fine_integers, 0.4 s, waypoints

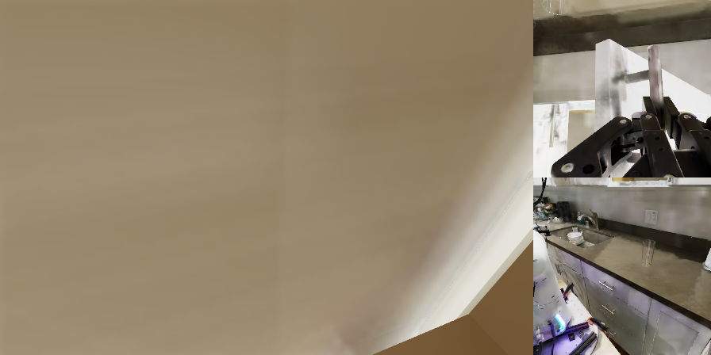R 245 191 512, 84 -2 -55, 2 100 1, 13. Camera 294 -947 997, 14 81 -58, 99 -17 0
24459,19141,51242,304,21526,-65,1321

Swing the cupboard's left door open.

21907,23179,51264,217,21790,-173,0
